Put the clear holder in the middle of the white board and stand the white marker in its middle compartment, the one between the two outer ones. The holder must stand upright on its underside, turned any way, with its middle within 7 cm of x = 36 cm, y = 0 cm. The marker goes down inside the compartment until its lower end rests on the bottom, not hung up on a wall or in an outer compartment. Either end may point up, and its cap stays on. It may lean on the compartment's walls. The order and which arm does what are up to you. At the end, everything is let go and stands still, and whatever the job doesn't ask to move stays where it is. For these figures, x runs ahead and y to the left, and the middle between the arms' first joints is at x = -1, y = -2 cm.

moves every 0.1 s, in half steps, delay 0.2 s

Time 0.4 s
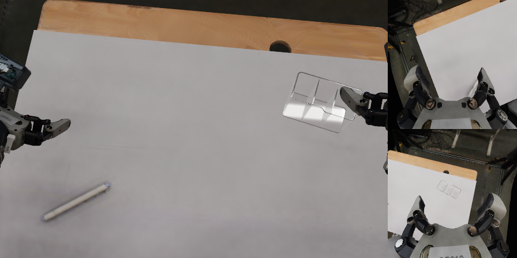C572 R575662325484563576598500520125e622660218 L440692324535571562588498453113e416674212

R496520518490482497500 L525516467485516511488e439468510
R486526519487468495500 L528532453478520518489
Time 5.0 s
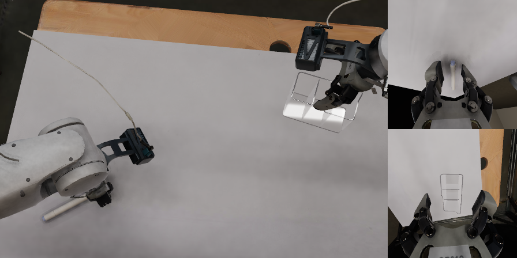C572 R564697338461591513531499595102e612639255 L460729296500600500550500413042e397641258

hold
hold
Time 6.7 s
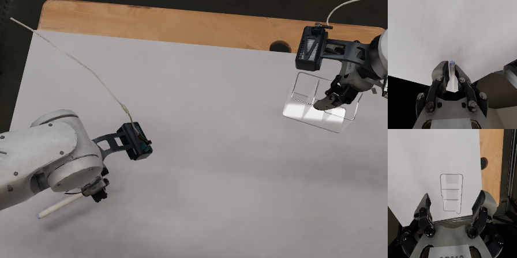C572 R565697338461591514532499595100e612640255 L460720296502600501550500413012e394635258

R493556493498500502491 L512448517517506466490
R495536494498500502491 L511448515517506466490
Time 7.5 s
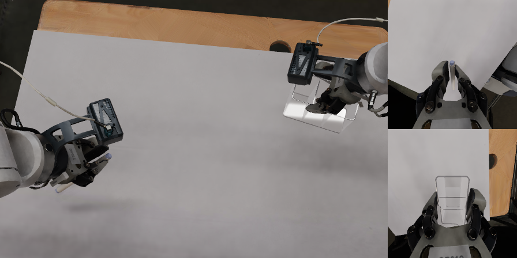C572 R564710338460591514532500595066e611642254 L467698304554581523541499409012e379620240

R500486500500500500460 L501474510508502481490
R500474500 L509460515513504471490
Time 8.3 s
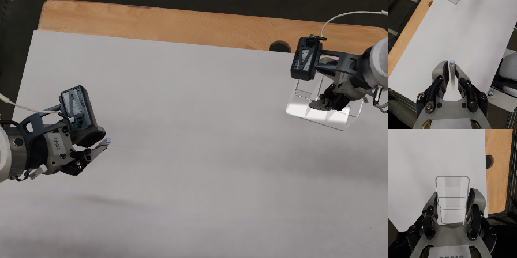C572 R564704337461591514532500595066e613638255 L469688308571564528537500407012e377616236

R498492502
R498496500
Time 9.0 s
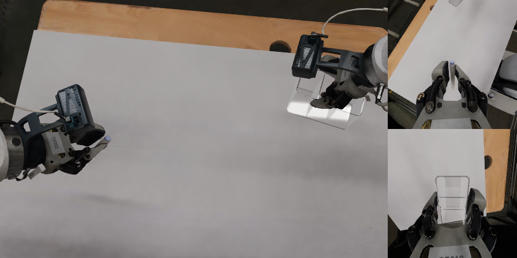C572 R564703337461591514533500595066e613638255 L469687308573562528536500407012e377616235

R438504462 L503472512508504479490
R436504462 L505470512508504477490
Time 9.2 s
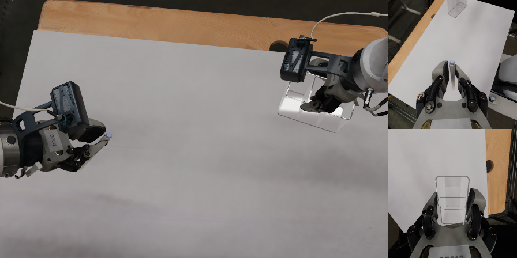C572 R558702335461591514533499594066e614638254 L470684309578555529535499406012e376616235

R436502462 L505470514508502477490
R436502462 L507470513508504477490
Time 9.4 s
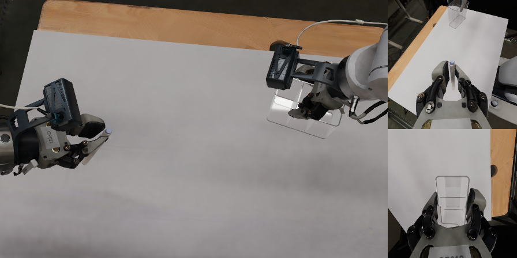C572 R550702331461591514533499594066e614639253 L471680311584546529533500406012e376616235

R430502463 L511468511508504475490
R432502462 L515470511506504477490
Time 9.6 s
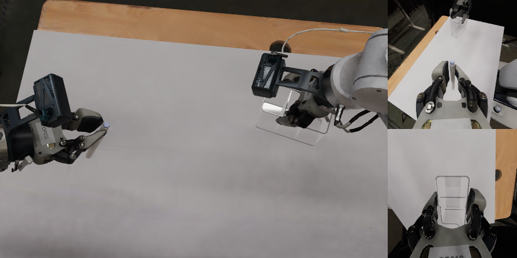C572 R546702328461591514533499594066e614639253 L471678312587540530532500405012e376616235

R434502462 L515470509506506477490
R434502462 L515466511507506473490
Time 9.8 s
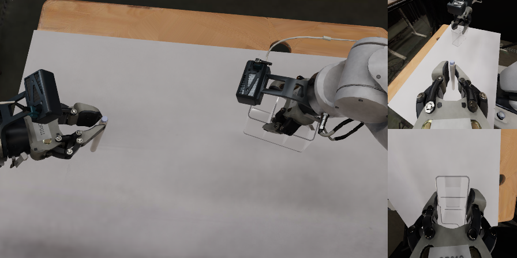C572 R540702325461591514533499594066e613640254 L471674313590532530531500405012e377617235

R436502464 L515470511506504475490
R436502464 L515474511506504477490
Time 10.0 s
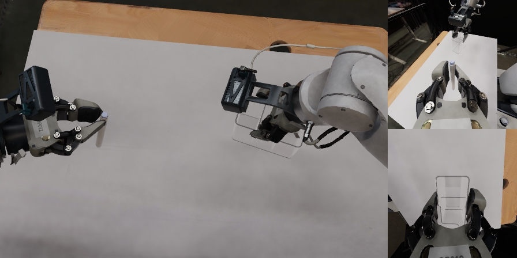C572 R534702321461591514533499594066e612641255 L472671314593524529529500404012e377618236

R434502462 L515470511506506477490
R434500462 L515474509506504479490
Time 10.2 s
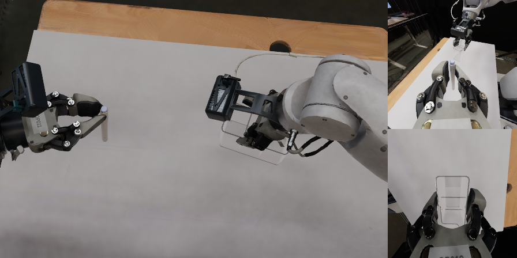C572 R528702318461591514533499594066e610642256 L473668315595516528528500404012e378620237

R434500462 L513482507504502483490
R434502462 L510488503501502488490
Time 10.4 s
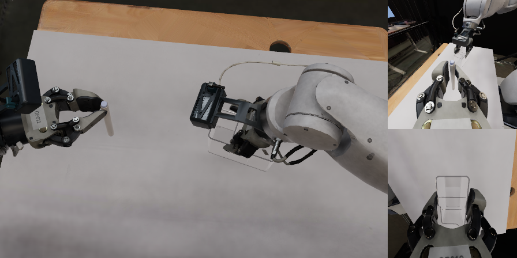C572 R522702315461591514533499594066e608643257 L473665316596508527527500404012e378622238

R436502462 L510490503501504492490
R461502476 L510492501501502494490
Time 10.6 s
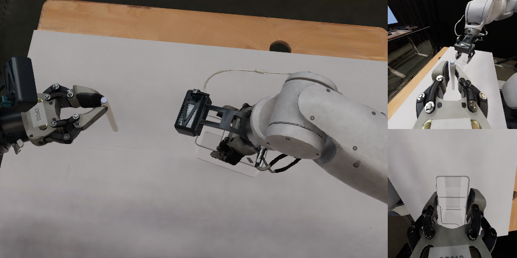C572 R516702312461591514533499594066e605644258 L474664317596504527527500404012e379623239

R470508483 L510496499
R470514485 L510496499
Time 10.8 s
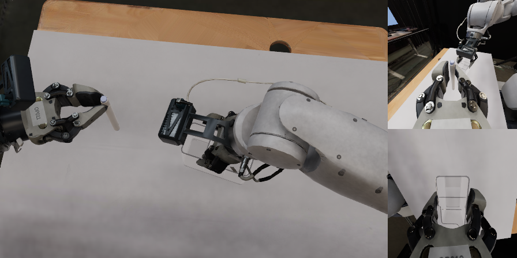C572 R510702309461591514533500595066e603645260 L474663317597502526526500403012e379624239

R466516479 L510496497
R472512483 L510496499
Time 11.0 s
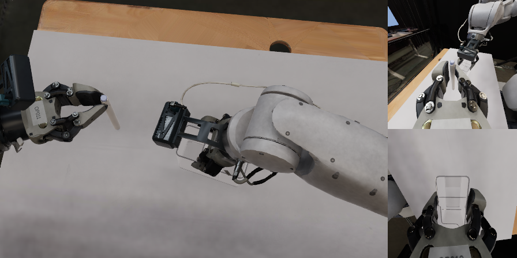C572 R508703308461591514533499595066e601646260 L474663317596501526526500403012e379624239

R483514490 L506498499
R489516495
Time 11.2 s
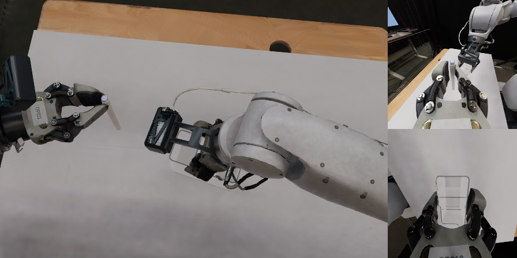C572 R505705306461591514533499595066e600647261 L474663317597501526526500403012e379624240

R494518497e496498502
R496516496e498496504
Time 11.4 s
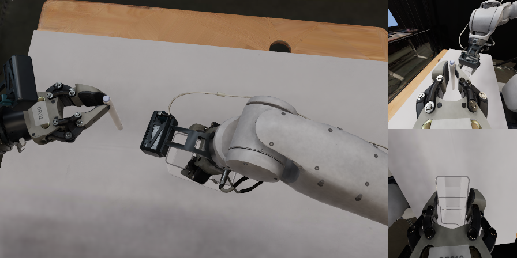C572 R504706305461591514532499595066e599647261 L475663317597501526526500403012e379624240

R498514498
R498508500
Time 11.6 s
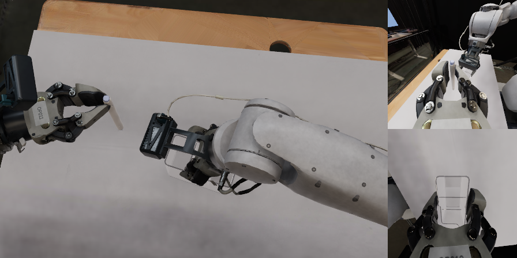C572 R503707305460591514532500595066e599647261 L475663317597500526526500403012e379624240

R496508500
R496510498
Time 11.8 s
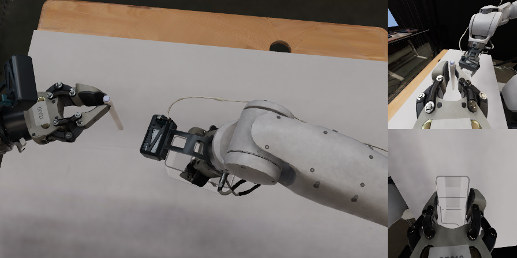C572 R504708305461591514532500595066e599647261 L475662317597500526526500403012e380624240

R498508498
R498504498
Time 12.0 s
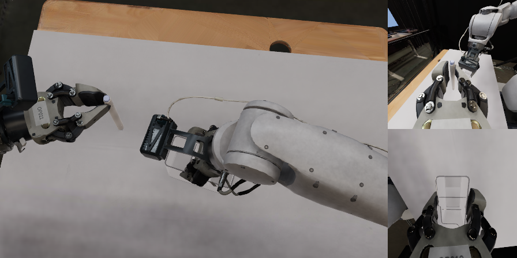C572 R503709305461591514532499595066e599647261 L475662317597500526526500403012e380624240

hold
hold
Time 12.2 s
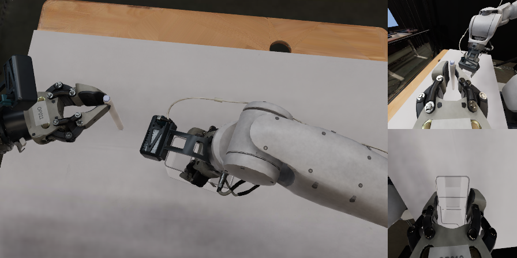C572 R503709305460591514532500595066e599647261 L475662317597500526526500403012e380624240

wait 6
R500502498500500500527
R500502498500500500527
R500502498498500500524
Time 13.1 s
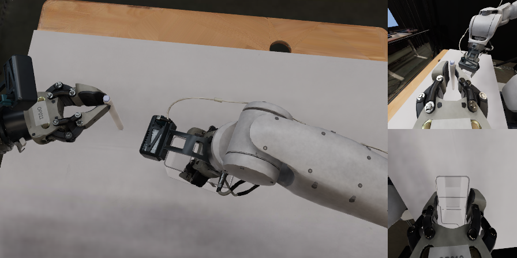C572 R503709305460591514532499595067e598648261 L475662317597500526526500403012e380624240

R500498502500500500507
hold
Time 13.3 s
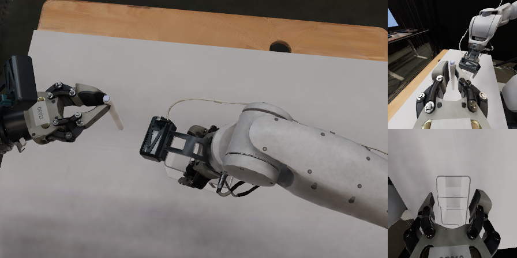C572 R503710304460591514532500595088e598648261 L475662317597500526526500403012e380624240

hold
hold
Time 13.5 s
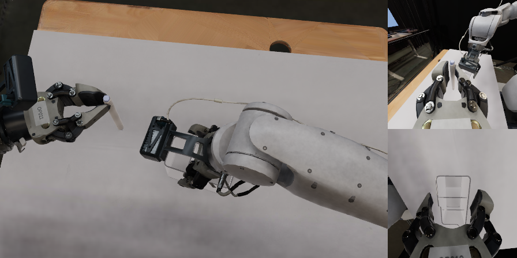C572 R503710305461591513532500595092e598648261 L475662317597500526526500403012e380624240

hold
R504458500
R510420499500502502500
R530400503505510508500
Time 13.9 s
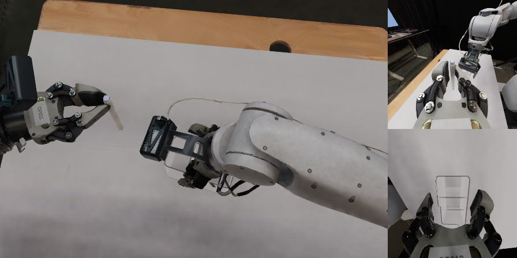C572 R503708304461591513532501595092e599646261 L475662317597500526526500403012e380624240

R552408501507516509500
R566412498507518509500
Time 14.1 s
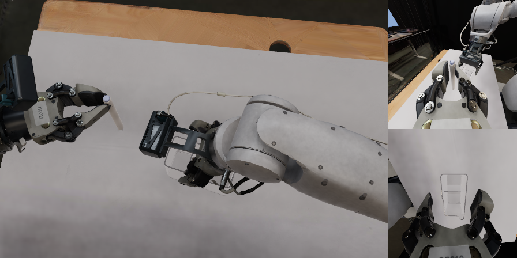C572 R505698304459590515535500594092e603644260 L475662317597500526526500403012e380624240

R570410497507518511500
R572410497507520511500
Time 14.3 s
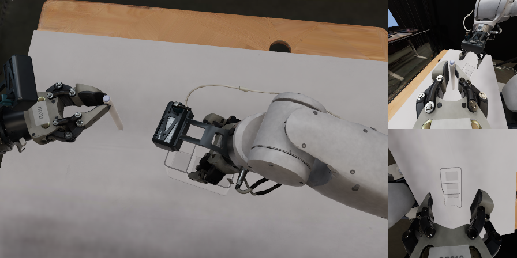C572 R512689304457588519540500591092e609641257 L475662317597500526526500403012e380624240

R574412497509520511500
R570414495509518511500
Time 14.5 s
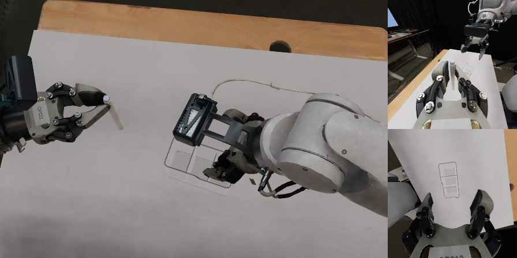C572 R517682303455587523545500589092e614639253 L475662317597500526526500403012e380624240

R570416497507518511500
R552436499507514509500
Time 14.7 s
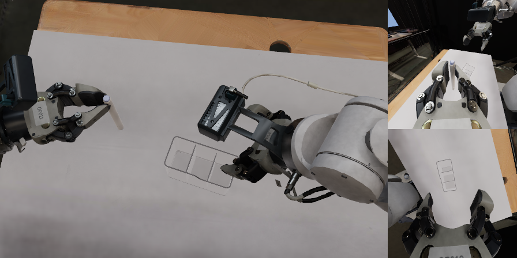C572 R524674303454584528551500586092e621636247 L475662317597500526526500403012e380624240

R538454502505512506500
R518480498502506502500
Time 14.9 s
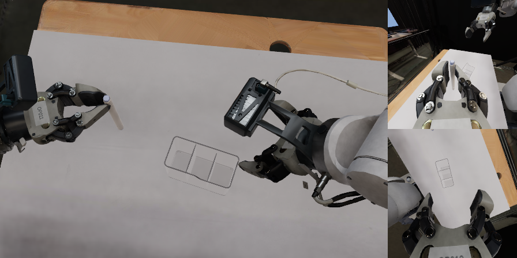C572 R530666302452582532556500583092e625633241 L475662317597500526526500403012e380624240

R508492501e507486493
Re504490498
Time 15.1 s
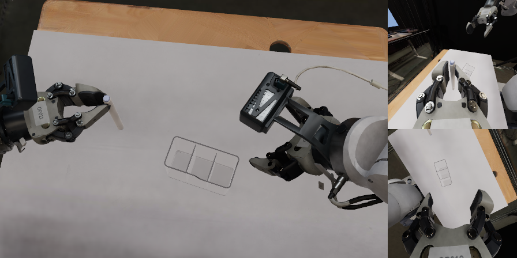C572 R533663302452580535558500581092e627632239 L475662317597500526526500403012e380624240

hold
hold
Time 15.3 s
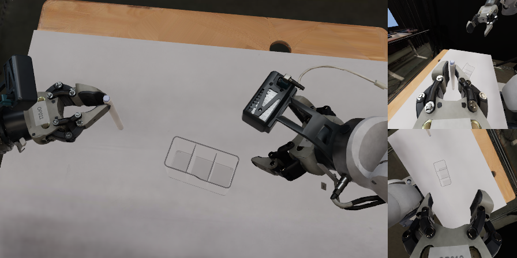C572 R534662302452580535559499581092e628631238 L475662317597500526526500403012e380624240

hold
L527502489
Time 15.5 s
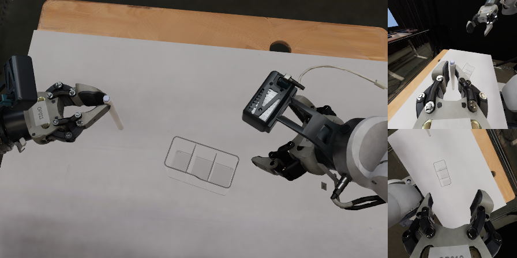C572 R534662302452580536559499581092e628631238 L475662317597500526526500403012e380625240

L552502481
L571502469
L573502469
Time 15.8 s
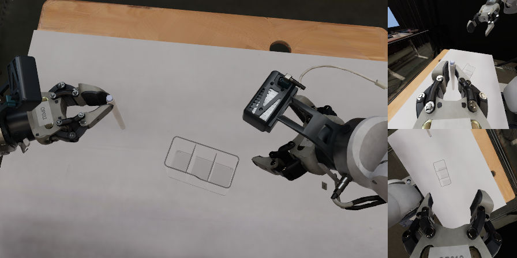C572 R534662302452580536559499581092e628631238 L479663316596500526526500404012e380625240

L554502475
L554502475
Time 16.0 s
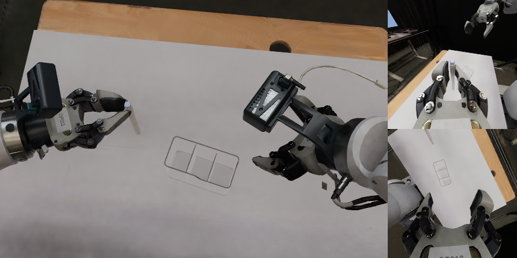C572 R534662302452580535559499581092e628631238 L485663314596501527527500404012e381627241

L562504476
L556502475
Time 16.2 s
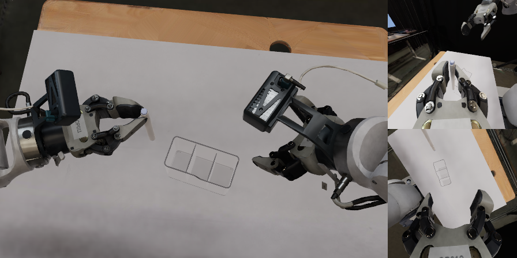C572 R534662302452580535559499581092e628631238 L490663312596500526526500404012e382629242

L554504475
L562508474
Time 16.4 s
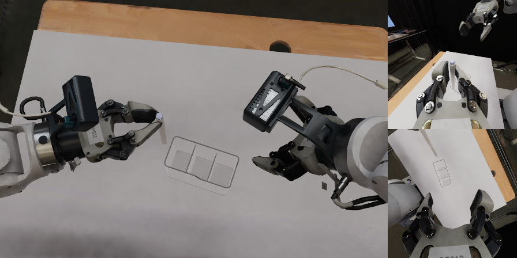C572 R534662302452580535559499581092e628631238 L496664310597500526526500403012e383631243

L554504473
L538508480e514530501
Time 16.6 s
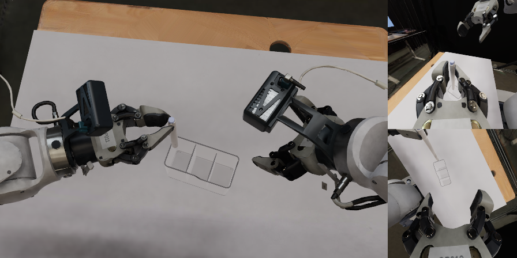C572 R534662302452580535559499581092e628631238 L503664308596500527527500404012e384633245

L533516485e514532501
L525522490
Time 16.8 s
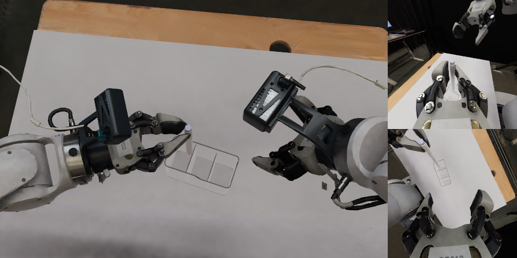C572 R534662302452580535559499581092e628631238 L507665306597500526526500403012e386636245

L515526492
L504550498
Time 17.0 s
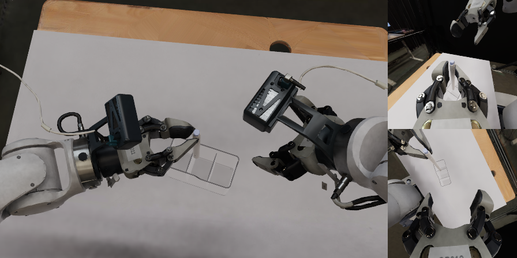C572 R534662302452580535559499581092e628631238 L509666305597500526526500403012e387638245

L502568498
L500556500
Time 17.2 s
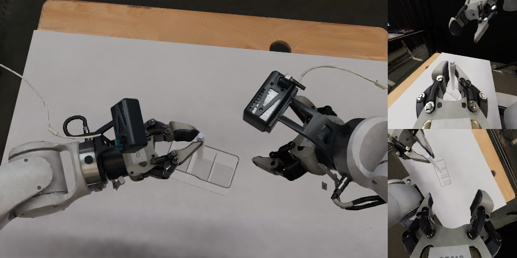C572 R534662302452580535559499581092e628631238 L510669304597500526526500403012e388641246

L500554498
L500554498
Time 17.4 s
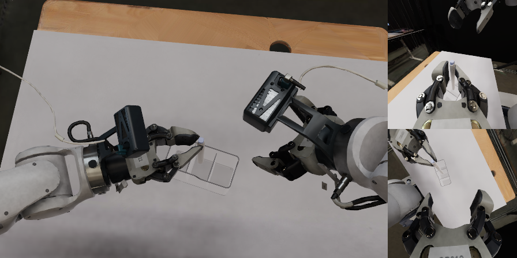C572 R534662302452580535559499581092e628631238 L510677304597500526526500403012e390644246

L500562496
L500542498
